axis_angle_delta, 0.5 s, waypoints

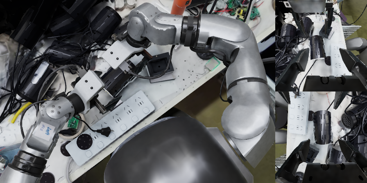R 281 -60 101, -8 38 -92, 98 22 0, 76. L 242 16 124, 9 -80 -60, -99 -13 3, 80. Camera 101 14 761, 14 -9 -99, -53 -85 0

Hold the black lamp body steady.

right rotation: 0.47 -0.14 0.87 0.1; gripper: 7.6
left position: 1.3 3.3 -3.7; rotation: 0.83 0.00 0.56 9.4
